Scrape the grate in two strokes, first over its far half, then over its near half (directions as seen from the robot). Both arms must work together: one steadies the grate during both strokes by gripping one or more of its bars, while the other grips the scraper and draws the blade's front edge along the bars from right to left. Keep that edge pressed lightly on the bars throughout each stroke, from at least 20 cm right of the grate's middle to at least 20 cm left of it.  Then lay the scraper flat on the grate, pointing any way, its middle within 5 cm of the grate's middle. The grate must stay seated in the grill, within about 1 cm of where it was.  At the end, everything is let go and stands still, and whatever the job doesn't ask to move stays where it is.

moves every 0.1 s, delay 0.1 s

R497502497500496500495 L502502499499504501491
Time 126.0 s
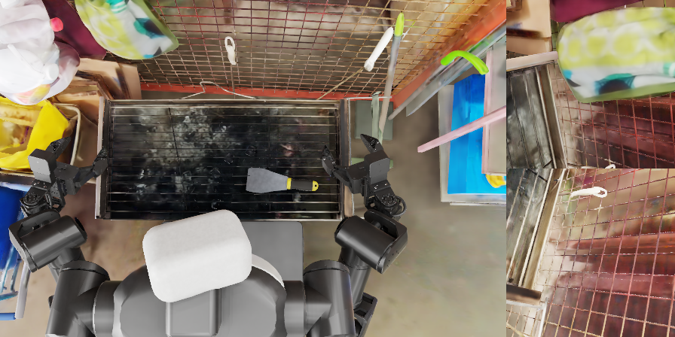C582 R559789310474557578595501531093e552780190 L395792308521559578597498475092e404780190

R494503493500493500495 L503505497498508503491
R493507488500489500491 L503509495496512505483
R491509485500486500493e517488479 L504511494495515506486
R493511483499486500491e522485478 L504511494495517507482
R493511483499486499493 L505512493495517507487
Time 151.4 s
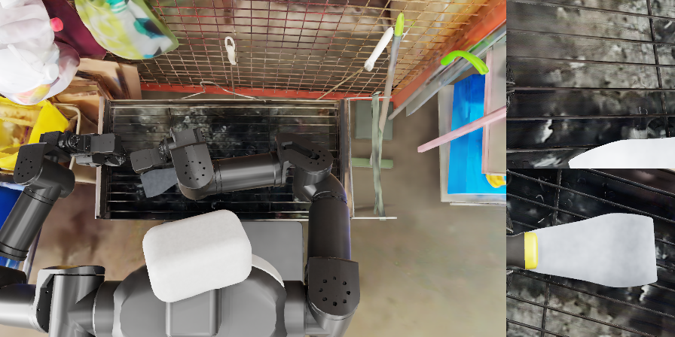C582 R457813290488599490472506596031e535749278 L409828300538593501501500400003e363755218

R499498499
R500498501
hold
hold
hold
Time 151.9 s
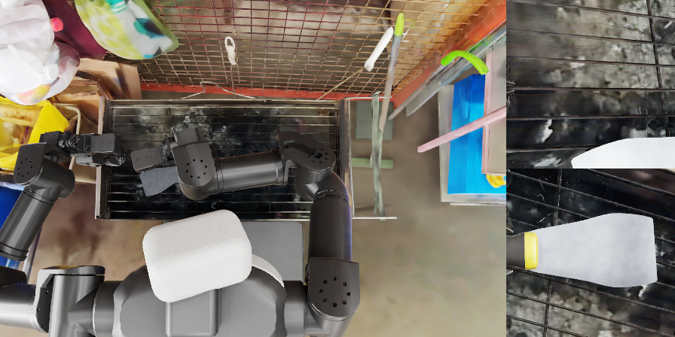C582 R457813290488599490472506596031e537748278 L409828300538593501501500400003e363755218

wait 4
R506500503499500501490
R512501506
R520503510499501503490
R524503511498501504490
R528504512498502504490
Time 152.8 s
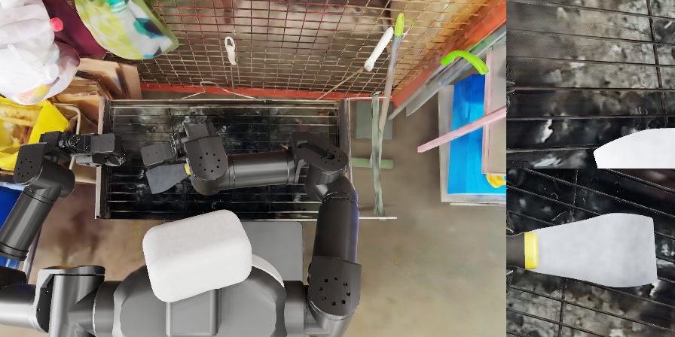C582 R465814293484598488471507596031e545750276 L409828300538593501501500400003e363755218

R527504512499501504490
R527504511498501504490
R527504511498502504490
R527507511498502504490
R525510508498501503490e526501488
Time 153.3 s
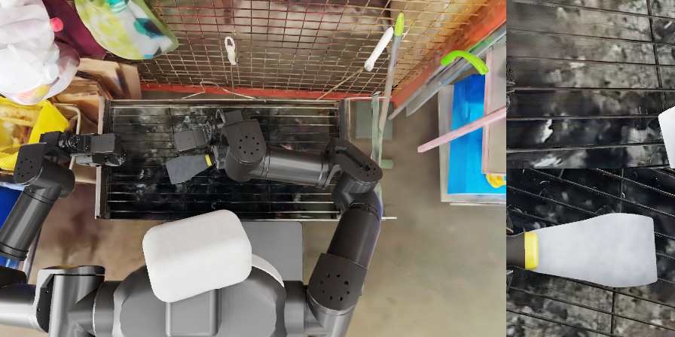C582 R478816299477596486471507596031e561752271 L409828300538593501501500400003e363755218

R516508505e516499493
R512508504499501501490
R511509502499501502490
R514511502
R510509501
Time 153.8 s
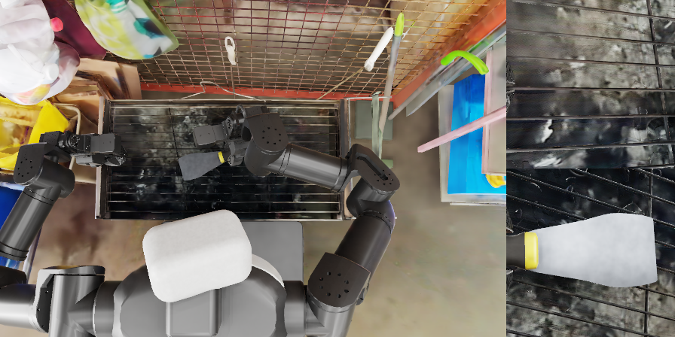C582 R486820301474595485472508596031e568753267 L409828300538593501501500400003e363755218

R506506501500500501490
R504505501
R504505501
R504505500
R505505500
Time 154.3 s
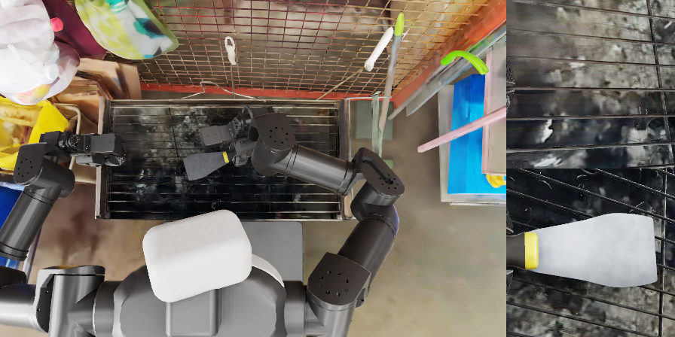C582 R488823302474595485472508596031e571754265 L409828300538593501501500400003e363755218

R504505500
R504505500
R503504500
R502502500
hold
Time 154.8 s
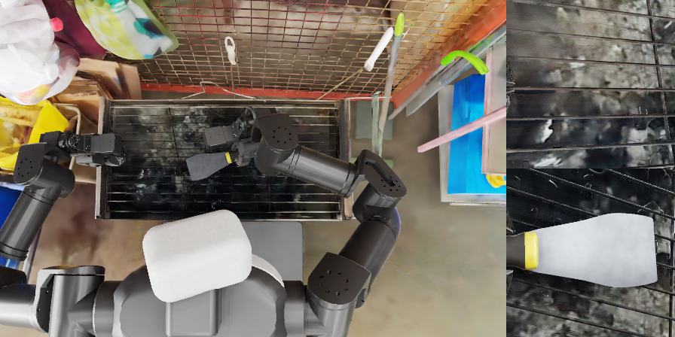C582 R489824302474595485472508596031e572754264 L409828300538593501501500400003e363755218

hold
hold
R500501500499501500525 L500500500500500499514
R500501500499501500525 L500500500500500499514
R500500500500500500521 L499500500500500500511
R499500499500500500509 L498500500
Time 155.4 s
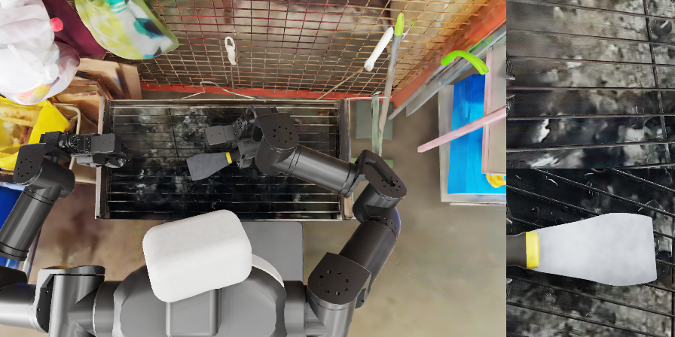C582 R490824302474595484473508596052e572754264 L410828300539592501501500400014e363755217

L498500500
hold
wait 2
R501492501 L498492500
R502483501 L497485500
R503470504 L497474501
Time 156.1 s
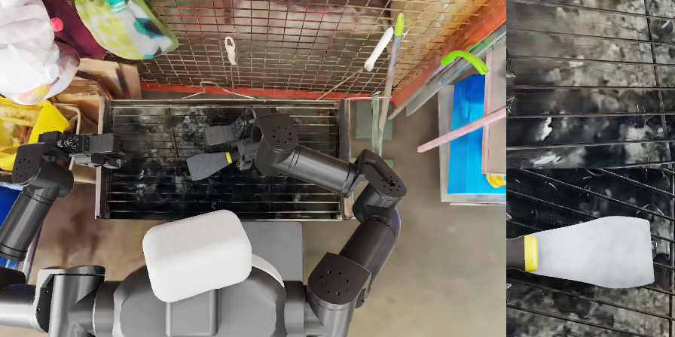C582 R490822301474595484473509596054e572753265 L408826300538592501501500400015e362754217

R504463505 L496468500
R504462506 L495467502
R504465505 L496470501
R503473505 L497477501
R503479504 L498483501
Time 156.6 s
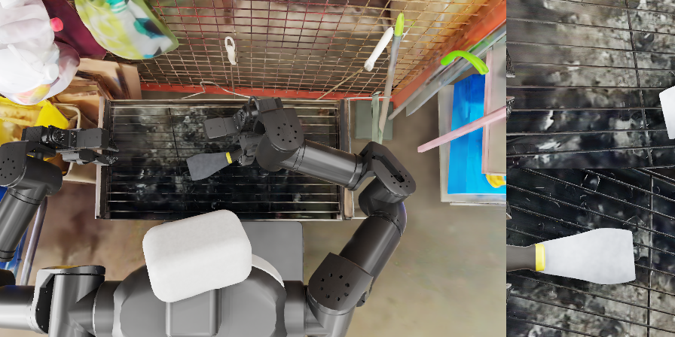C582 R491805303474595484473509596054e574747268 L406811300538592501501500400015e359749217

R502489502 L499491500
R501496503e503492503 L500497500e496493502
Re502494502 Le497494501
R503499502
R502500501
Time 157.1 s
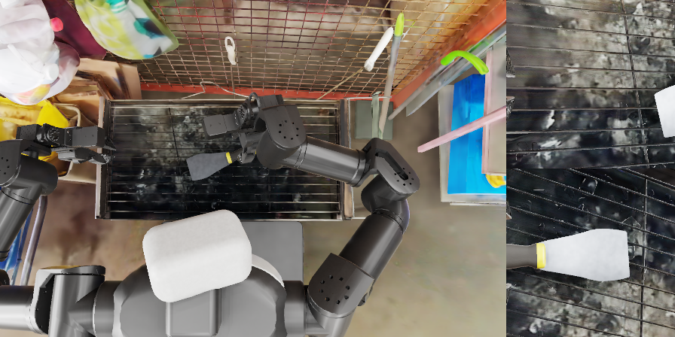C582 R491802303473595484473508596054e575744270 L406809300538592501501500400015e357747218

R502500501
hold
hold
hold
hold
